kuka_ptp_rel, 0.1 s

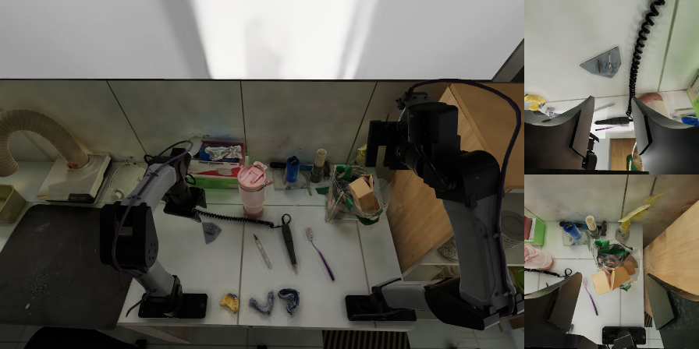R joints 20 76 116 -76 17 11, 276 -254 424, 83 -1 -55, 0 -100 1, 87. L joints -3 94 69 -66 3 -80, 273 255 100, -2 -4 -100, 98 -21 -1, 49. Camera -159 34 956, 57 1 -82, 1 -100 -1

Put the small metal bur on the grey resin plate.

L: PTP_REL {A1 0.01, A2 -0.02, A3 -0.02, A4 0.05, A5 0.00, A6 0.01}
L: GRIP(50.1)
